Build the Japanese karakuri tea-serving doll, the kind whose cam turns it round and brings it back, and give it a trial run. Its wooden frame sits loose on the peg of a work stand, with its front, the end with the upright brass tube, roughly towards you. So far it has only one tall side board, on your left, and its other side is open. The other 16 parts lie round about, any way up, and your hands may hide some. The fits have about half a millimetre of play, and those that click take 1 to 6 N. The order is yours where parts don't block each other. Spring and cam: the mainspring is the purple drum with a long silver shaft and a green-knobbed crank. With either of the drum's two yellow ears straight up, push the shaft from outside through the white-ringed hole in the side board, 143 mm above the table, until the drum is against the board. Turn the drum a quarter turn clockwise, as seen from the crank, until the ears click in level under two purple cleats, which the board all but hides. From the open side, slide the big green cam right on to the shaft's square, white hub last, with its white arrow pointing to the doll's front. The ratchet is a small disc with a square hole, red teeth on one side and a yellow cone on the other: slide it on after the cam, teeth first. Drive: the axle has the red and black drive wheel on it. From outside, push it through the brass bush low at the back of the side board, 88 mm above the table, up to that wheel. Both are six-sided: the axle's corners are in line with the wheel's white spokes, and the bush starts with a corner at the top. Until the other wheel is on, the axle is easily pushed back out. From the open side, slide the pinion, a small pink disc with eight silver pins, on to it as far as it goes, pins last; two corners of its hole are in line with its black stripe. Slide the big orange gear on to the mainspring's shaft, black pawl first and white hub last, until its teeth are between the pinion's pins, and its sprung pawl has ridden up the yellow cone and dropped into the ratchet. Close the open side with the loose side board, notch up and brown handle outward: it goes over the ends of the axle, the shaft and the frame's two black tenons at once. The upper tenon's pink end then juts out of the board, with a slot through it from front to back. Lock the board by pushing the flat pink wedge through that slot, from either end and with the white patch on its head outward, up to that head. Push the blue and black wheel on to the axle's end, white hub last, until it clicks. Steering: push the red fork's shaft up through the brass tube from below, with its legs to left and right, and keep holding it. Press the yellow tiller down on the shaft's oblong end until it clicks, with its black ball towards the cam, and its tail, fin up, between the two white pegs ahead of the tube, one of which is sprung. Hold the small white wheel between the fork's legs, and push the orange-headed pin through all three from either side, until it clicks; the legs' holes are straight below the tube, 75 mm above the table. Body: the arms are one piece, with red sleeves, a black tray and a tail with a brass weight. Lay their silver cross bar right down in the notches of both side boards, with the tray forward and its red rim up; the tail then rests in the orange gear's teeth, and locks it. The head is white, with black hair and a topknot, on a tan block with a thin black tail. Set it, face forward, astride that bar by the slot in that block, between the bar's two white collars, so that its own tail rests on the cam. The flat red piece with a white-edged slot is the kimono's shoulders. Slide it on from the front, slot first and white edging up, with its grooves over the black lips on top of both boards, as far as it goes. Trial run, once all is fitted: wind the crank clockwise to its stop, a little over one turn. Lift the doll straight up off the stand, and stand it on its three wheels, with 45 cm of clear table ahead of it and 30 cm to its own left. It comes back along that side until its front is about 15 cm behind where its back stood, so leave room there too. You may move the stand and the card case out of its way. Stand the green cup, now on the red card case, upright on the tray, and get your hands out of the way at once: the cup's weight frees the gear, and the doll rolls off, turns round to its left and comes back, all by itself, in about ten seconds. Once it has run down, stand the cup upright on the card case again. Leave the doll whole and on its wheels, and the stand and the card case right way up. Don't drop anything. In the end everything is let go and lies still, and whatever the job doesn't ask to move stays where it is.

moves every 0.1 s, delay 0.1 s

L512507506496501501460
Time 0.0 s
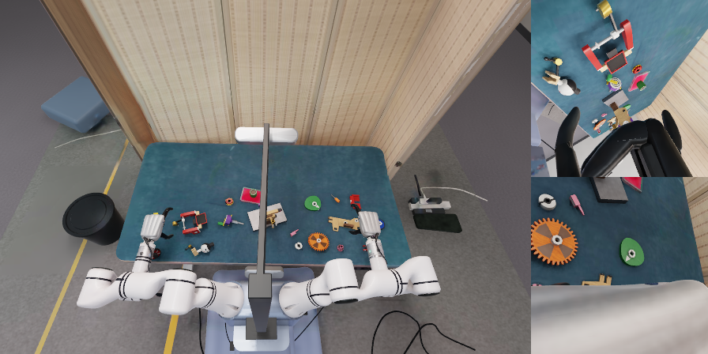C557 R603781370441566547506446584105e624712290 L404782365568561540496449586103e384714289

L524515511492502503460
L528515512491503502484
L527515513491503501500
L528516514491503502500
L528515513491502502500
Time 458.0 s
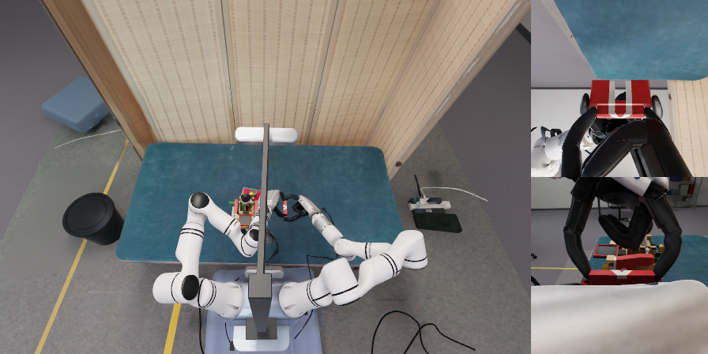C557 R528768373402519500500501600088e619709309 L526762374585553498501501600061e452705347

R502502500500500500506
R502502500
R503502502
R502501501
R506500501
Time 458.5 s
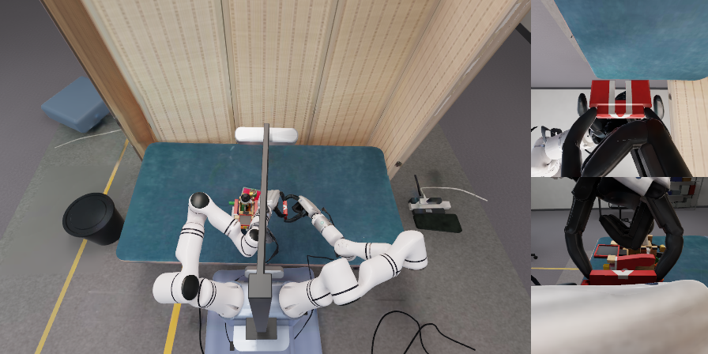C557 R529768373402519499500501600093e620708308 L526762374585553498501501600061e452705347

R510499501
R515498501
R515498500
R512499500
R509499500
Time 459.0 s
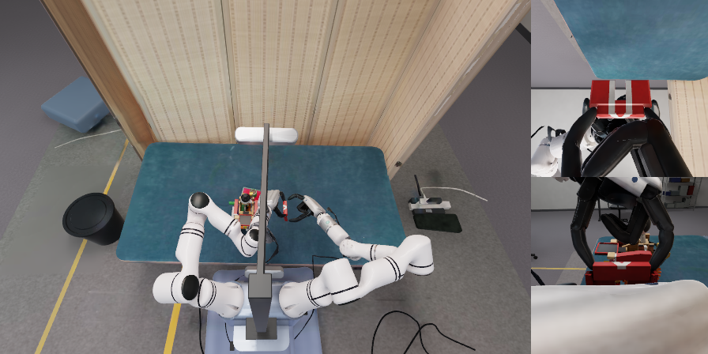C557 R534767373402518500500501600093e621706304 L526762374585553498501501600061e452705347

R508498500
R508499500
R508499500
R508499500
R508499501
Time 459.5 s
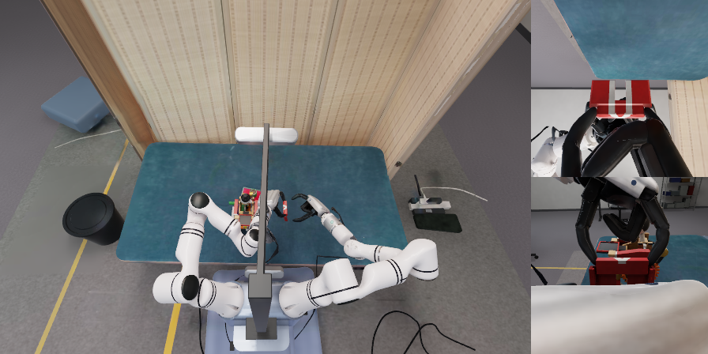C557 R538766373402518500500501600093e623704300 L526762374585553498501501600061e452705347

R506500500
R503500500
hold
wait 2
R501500501e500499501
R502501503498502501500e499499503
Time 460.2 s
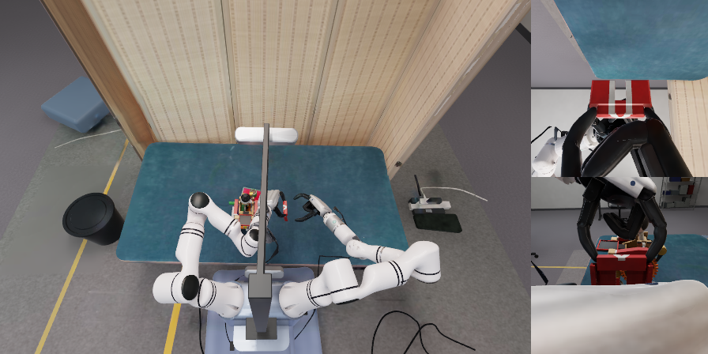C557 R540766374402518500500501600093e623703299 L526762374585553498501501600061e452705347

R504504506496504501500e499498506
R505505509495506503500e498498508
R507506511493507503500e497497510
R510509513491509503500e497495511
R511509514491510504500e496495513
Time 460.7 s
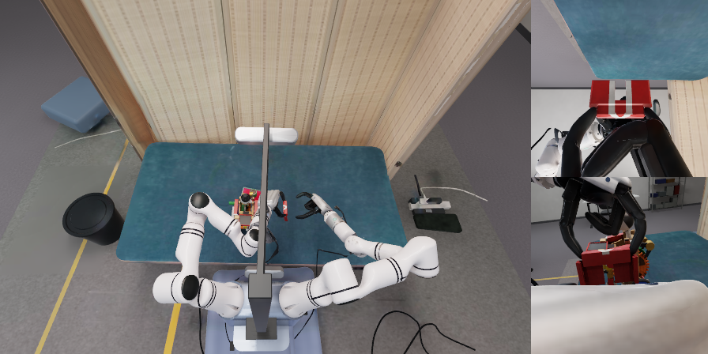C557 R542768378401515508509511599093e622702302 L526762374585553498501501600061e452705347

R513511515490511504500e495494514
R516513515489513503500e494493515
R516514514489513503500e493493515
R516515512489513503500e493493515
R517515510489514502500e492492515
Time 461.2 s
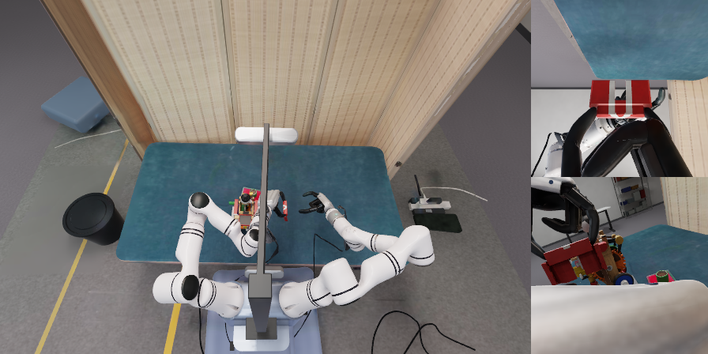C557 R549774385404511526528531591093e619699310 L526762374585553498501501600061e452705347

R517515508489514502500e492492514
R517515507489513501500e492492513
R517514505489512501500e492492511
R515511503491512501500e493492510
R513510501492510501500e493494509
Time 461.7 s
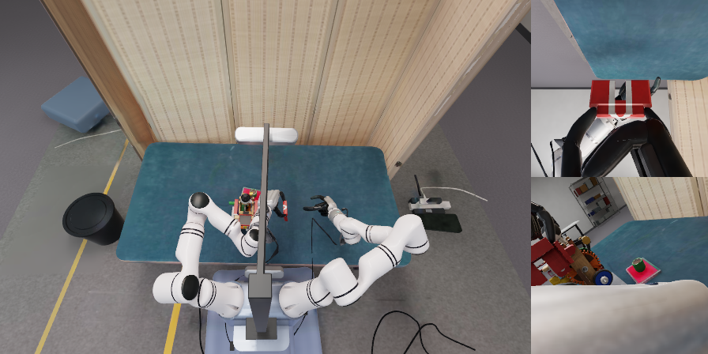C557 R557782388412515546547549574093e615695317 L526762374585553498501501600061e452705347

R510509500493509501500e494494508
R509507500494508500500e495495507
R507505499495505500500e496497504
R506503500498503500500e498498502
R502500502e499499501
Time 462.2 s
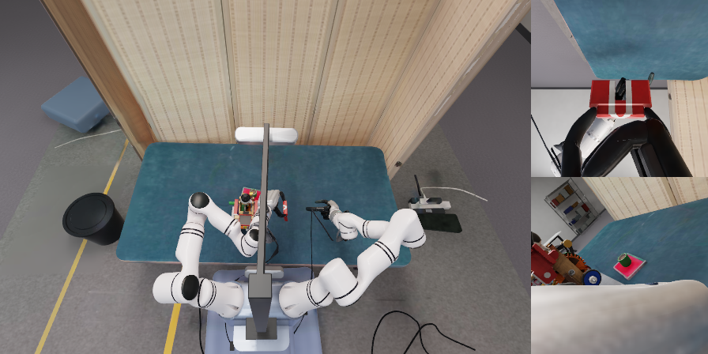C557 R561785388419519555555557561093e613692320 L526762374585553498501501600061e452705347

hold
hold
hold
hold
R486504496495502505466 L495493505506504502490
R472507493490503510466 L490485509511508503490
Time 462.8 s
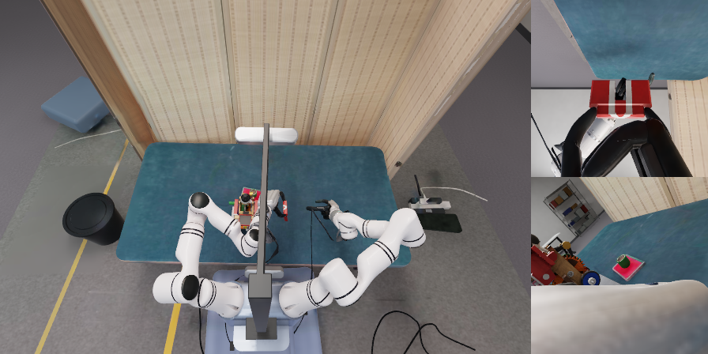C557 R560786388420519556555560558078e611692321 L526761374584554498504498600061e451703347

R475505493492502509487 L491488507509506503490
R477504494493502509500 L491488507509506503490
R471506492490504511500 L489485509512509504490
R475505494492502509500 L490488508509506503490
R477505494493502509500 L490488507509506503490
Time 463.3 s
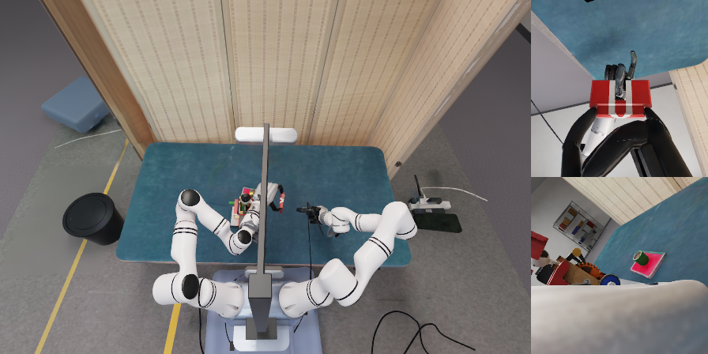C557 R545789384419513557544577546062e607692327 L521753379581559498517480596061e443698347

R472507493490504511500 L490486508512509504490
R475505493492502509500 L490489508509506503490
R477504495493502509500 L490489507509506503490
R472507493490504511500 L489485508512508504490
R476504494493502509500 L490489507509506504490
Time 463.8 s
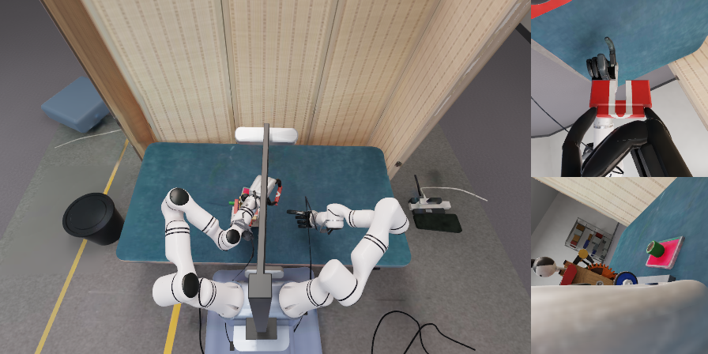C557 R532792381421508560531590530062e603694332 L517746383577563499532462587061e434694345

R478504494493502508500 L490490507509506504490
R472507493490504510500 L489487507512508504490
R475505494493502509500 L490491506509506503490
R477505495493502509500 L490495501509506504490
R472507493490504511500 L489496498512507506490
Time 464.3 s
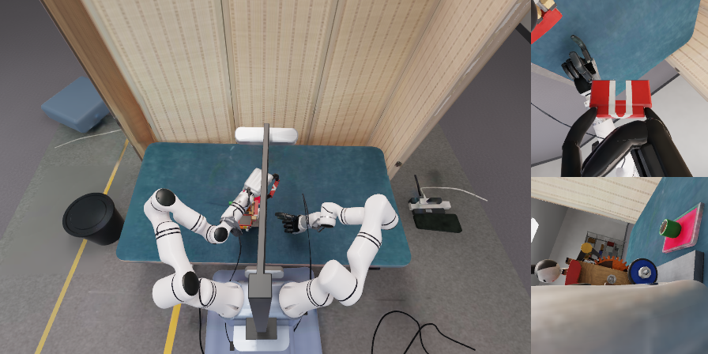C557 R520794378422504562518597516062e598699336 L513740385574567502544449574061e425691342

R476504494492503509500 L491498498509505504490
R478505495492503509500 L493503490509505504490
R472506495490505511500 L491507483512506506490
R477504496492505509500 L493508485507505505490
R492501500497502504500 L493510481508505505490
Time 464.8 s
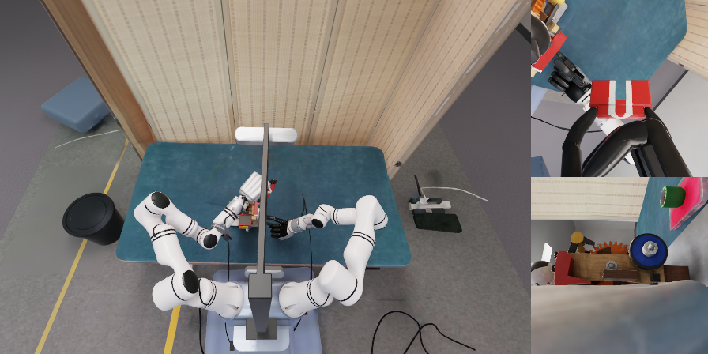C557 R507797374425500566502600502062e594706339 L509740381568572508555441559061e420694340

L491513474514507507490
L491517468514508507490
L491516468514507507490
L491516469514507507490
L491516469514507507490
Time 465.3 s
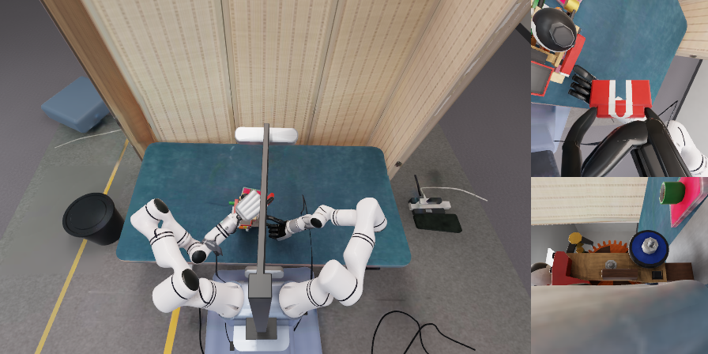C557 R506797375425500567500600500062e595709338 L505746365559577522571437532061e415705338

L491516469514507508490
L491516468514508508490
L490516473514507508490
L490516478513506509490
L489516489512504511490
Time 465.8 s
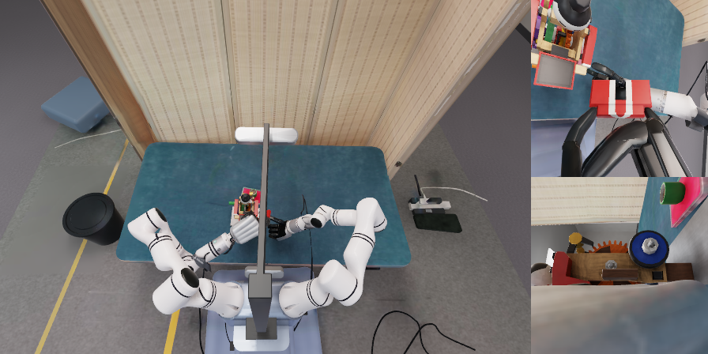C557 R506797375426500567499600500062e595709338 L500753352552578535581442507061e412713336

L488517497511502513490
L486518508511500515490
L486518515510499516490
L485518520510498517490
L485517520509498517490
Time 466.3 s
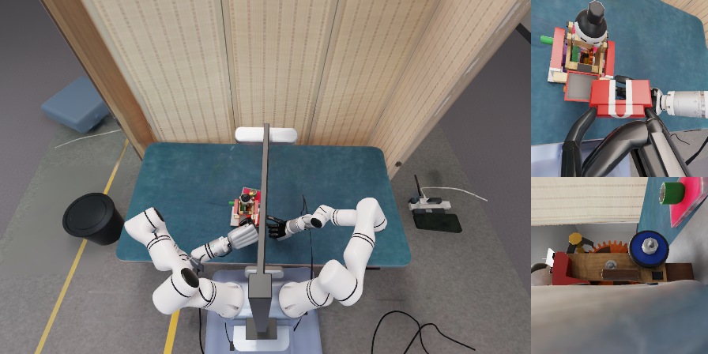C557 R506797375426500567499600500062e595709338 L493762356530579553594467496061e411710336

L487516519509498515490e498491499
L489514516508498513490e498495499
L490512513505498510490
L495507507502499505490
L496505506503499505490
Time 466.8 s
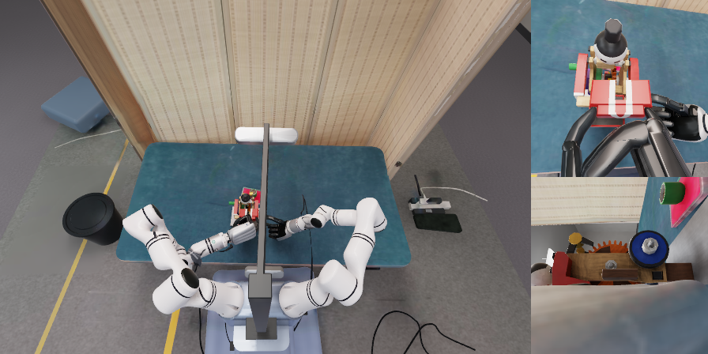C557 R506797375426500567499600500062e595709338 L488768363513577563599487496061e411706336

L495505507504499506490
L496506506503499505490
L496505506502499504490
L497505505502500504490
L497505505502500504490
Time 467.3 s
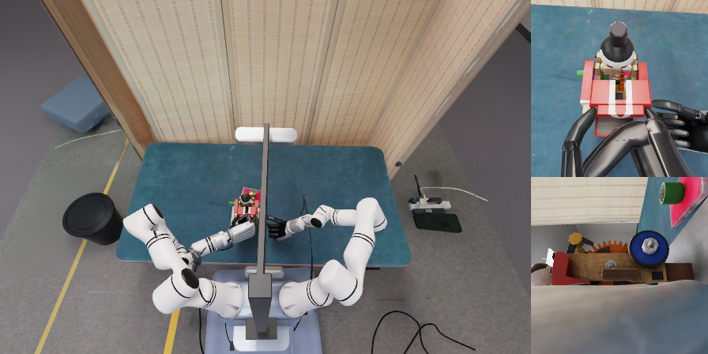C557 R506797375426500567499600500062e595709338 L486770366506574567600495497061e412706336

L496505505502499504490
L497503504502499503490
L499502502
hold
hold
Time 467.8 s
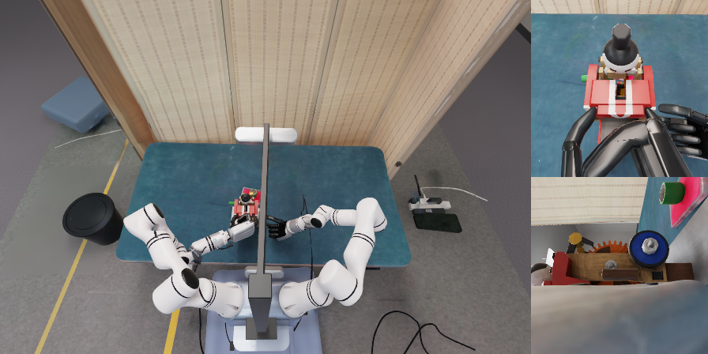C557 R506797375426500567499600500062e594709339 L485771368502572569600499498061e412706337

hold
R493500506
R488500510
R488499510
R491500508
R492500507
R493499506
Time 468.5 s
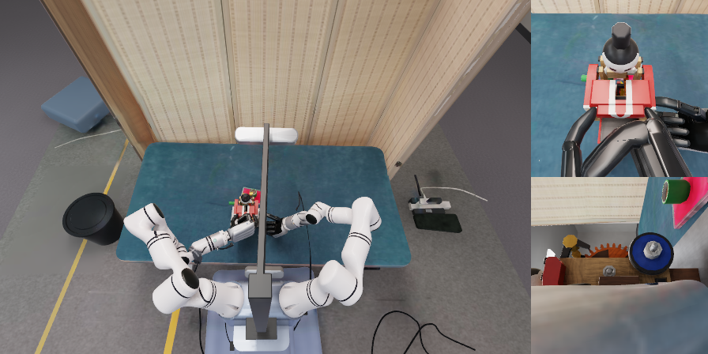C557 R501797379426500567499600500062e591711340 L485771368502572569600499498061e412706337

R494499506
R496500504
R496500504
R495500504
R496499503
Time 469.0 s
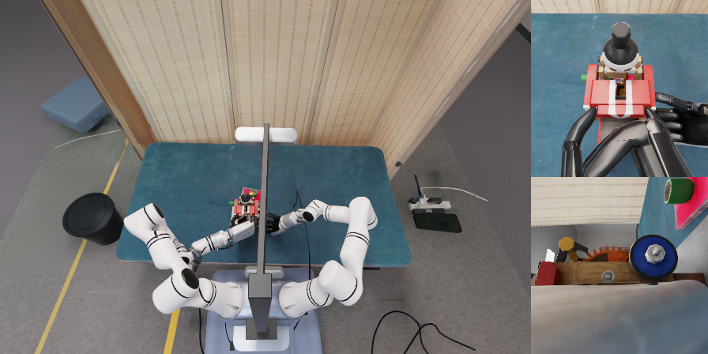C557 R499797381426500567499600500062e590712341 L485771368502572569600499498061e412706337

R498499501
R498500501
R498500501500500500490
R499500500500500500490
hold
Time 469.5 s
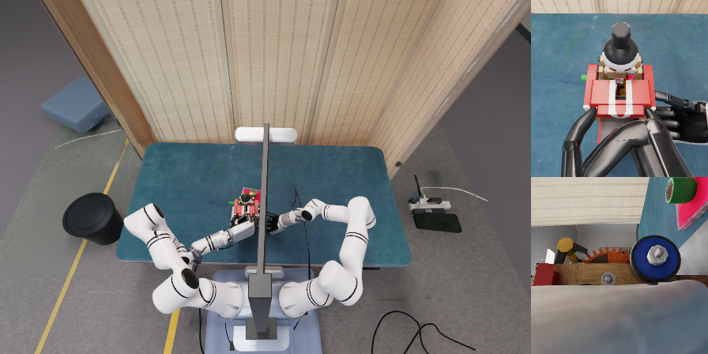C557 R498797382426500567499600500054e589713342 L485771368502572569600499498061e412706337

hold
hold
hold
R500500500500500500460
R499500501500500500460
R500500501500500500460
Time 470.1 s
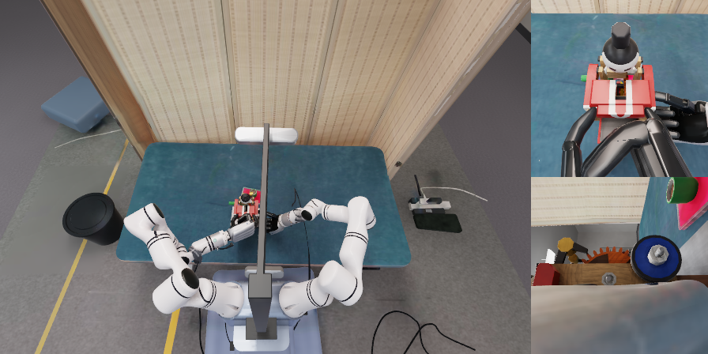C557 R498797382426500567499600500047e588713342 L485771368502572569600499498061e412706337

R500500500500500500460
R500500500500500500460
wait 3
L500499501
L500498502500501501490
L499498504
L499499504
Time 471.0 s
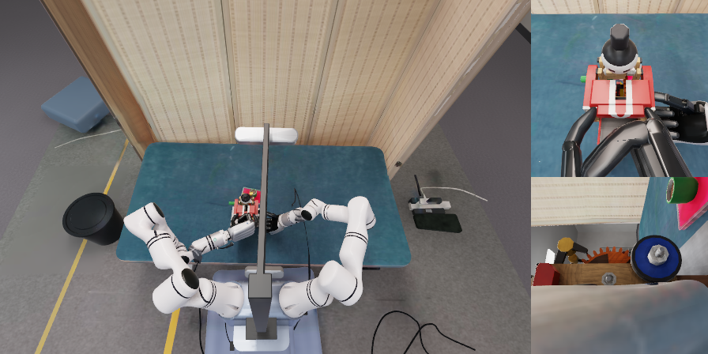C557 R497797382426500567499600500047e588713342 L485771368502573569600500497061e412705337

L499499504
L500499504
L500499505
L500500504
L499500504
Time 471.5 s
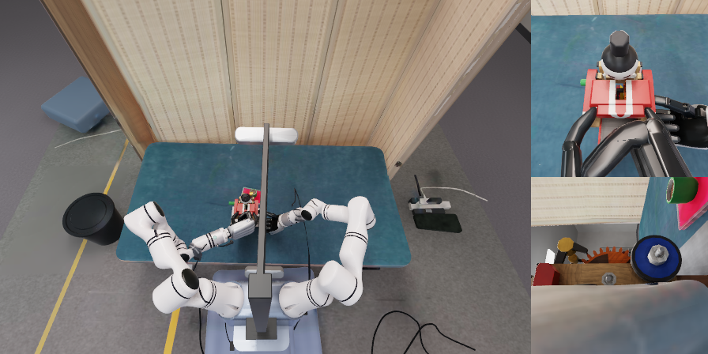C557 R497797382426500567499600500047e588713342 L485771370502572569600500497061e413703337

L499500503
L499500502
L500501501
L500501501
L500501501
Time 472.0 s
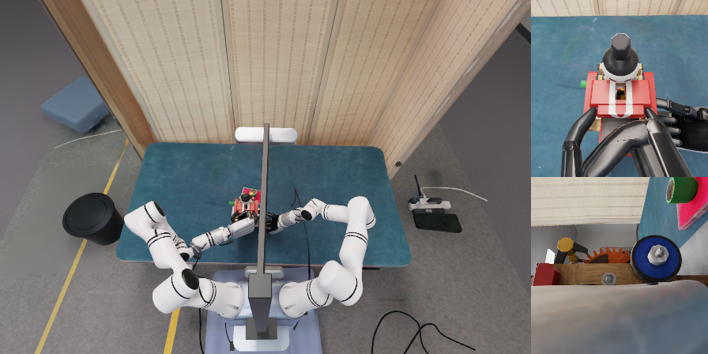C557 R497797382426500567499600500047e588713342 L485771371502572569600500497061e413703337

L499500502
L499500502
L499500503
L499500504
L499500506
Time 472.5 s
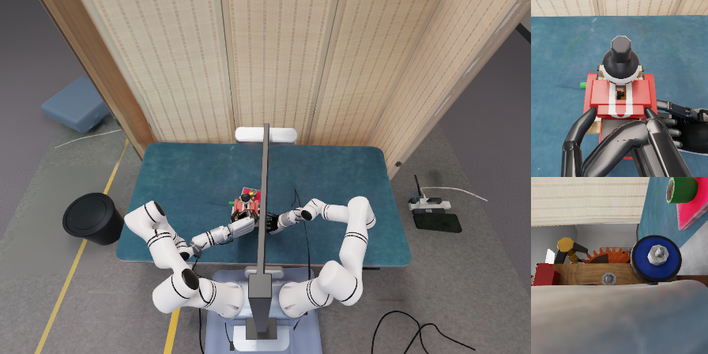C557 R497797382426500567499600500047e588713342 L485771372502572569600500497061e413703338

L499500508
L499500506
L499500506
L499500507
L499500507
